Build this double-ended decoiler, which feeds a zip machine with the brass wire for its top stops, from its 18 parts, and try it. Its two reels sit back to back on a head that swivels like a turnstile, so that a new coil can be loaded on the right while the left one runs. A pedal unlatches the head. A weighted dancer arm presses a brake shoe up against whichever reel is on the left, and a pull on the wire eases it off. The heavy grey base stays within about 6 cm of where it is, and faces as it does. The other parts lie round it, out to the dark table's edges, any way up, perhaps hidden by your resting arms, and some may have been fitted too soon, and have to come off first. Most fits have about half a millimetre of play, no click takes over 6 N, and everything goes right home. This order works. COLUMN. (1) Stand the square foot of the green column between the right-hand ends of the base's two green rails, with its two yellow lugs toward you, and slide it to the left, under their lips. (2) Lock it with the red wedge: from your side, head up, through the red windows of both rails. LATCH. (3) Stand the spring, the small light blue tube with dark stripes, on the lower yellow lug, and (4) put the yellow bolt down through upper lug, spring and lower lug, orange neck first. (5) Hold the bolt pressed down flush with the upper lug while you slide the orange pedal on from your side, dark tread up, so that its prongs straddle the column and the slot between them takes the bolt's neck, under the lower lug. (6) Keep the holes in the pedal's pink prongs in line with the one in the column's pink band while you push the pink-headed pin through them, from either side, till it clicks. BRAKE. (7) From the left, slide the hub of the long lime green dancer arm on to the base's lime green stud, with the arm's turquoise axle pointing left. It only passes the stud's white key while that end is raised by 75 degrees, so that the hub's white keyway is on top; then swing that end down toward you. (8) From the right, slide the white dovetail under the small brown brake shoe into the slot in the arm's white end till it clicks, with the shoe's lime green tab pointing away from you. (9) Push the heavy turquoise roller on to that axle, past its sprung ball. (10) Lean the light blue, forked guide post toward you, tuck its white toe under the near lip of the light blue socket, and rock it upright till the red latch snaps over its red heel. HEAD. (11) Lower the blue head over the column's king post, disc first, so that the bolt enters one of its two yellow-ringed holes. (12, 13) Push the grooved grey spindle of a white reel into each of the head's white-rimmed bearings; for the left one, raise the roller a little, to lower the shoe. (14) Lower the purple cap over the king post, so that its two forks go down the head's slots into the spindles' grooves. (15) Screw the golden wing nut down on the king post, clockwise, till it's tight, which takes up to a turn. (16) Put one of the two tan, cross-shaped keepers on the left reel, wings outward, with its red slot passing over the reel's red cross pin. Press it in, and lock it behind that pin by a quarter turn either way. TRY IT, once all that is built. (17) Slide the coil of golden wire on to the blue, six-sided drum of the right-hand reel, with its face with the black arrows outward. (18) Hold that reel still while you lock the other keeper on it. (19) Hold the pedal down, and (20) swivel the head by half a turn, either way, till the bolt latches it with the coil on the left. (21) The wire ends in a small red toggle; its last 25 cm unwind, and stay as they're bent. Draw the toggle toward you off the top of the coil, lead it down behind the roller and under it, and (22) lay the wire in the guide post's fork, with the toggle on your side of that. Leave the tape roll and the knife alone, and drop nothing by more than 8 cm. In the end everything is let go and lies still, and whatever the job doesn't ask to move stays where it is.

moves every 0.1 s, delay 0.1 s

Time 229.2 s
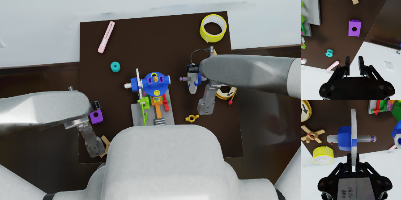C574 R534783358486592536401488492006e603677306 L453779322501597524406509467017e388674283

R488490501502497495495
R493497500501499497495
R492497500501499497495
R492497500501499497495
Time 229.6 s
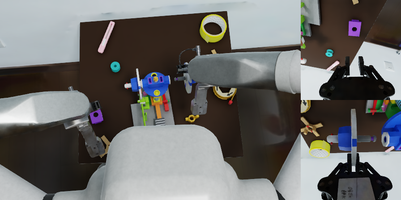C574 R530780357492593537401496488006e597674310 L453779322501597524406509467017e388674283

R493496501501499498495
R496497502
R498497502
R499498502
